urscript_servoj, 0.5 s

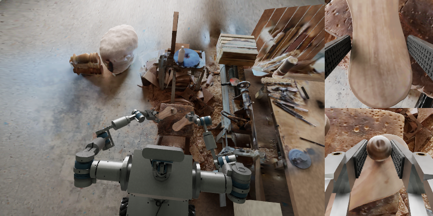R joints 131 -83 -116 -61 15 62 11, 646 -209 105, 58 8 -81, 14 -99 1, 33. L joints -123 -84 155 -56 -47 31 18, 617 60 66, 35 -53 -77, -83 -55 0, 80. Camera -127 -4 1559, 49 3 -87, 10 -99 2
servoj([2.2928, -1.4411, -2.0187, -1.0667, 0.2628, 1.0821, 0.1992]) # right
rq_move(165) # right
servoj([-2.1518, -1.4674, 2.7065, -0.9741, -0.8181, 0.5447, 0.3118]) # left
rq_move(38) # left

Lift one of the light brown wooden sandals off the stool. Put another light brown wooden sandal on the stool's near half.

servoj([2.2584, -1.5517, -2.0251, -1.0742, 0.0057, 1.1376, 0.5089]) # right
rq_move(255) # right
servoj([-2.1482, -1.4669, 2.7082, -0.9802, -0.8116, 0.5405, 0.3078]) # left
rq_move(151) # left
